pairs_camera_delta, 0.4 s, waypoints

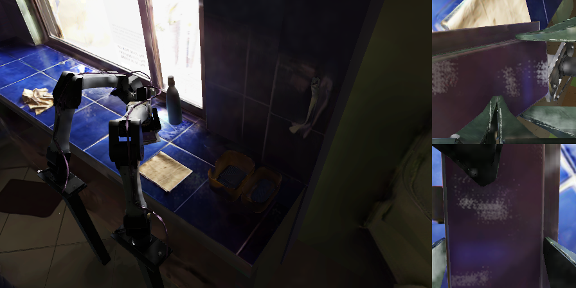R -313 -52 1332, -21 18 96, 95 -22 24, 74. L -335 -95 1368, 72 69 -1, 19 -22 -96, 0. Camera 1006, 0 -73 -68

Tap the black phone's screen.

R: position x=-1 y=-2 z=-1 rotation rx=+0.4 ry=-0.1 rz=-0.1 grip=-41 | L: position x=-50 y=-39 z=+8 rotation rx=+2.6 ry=-1.4 rz=-0.1
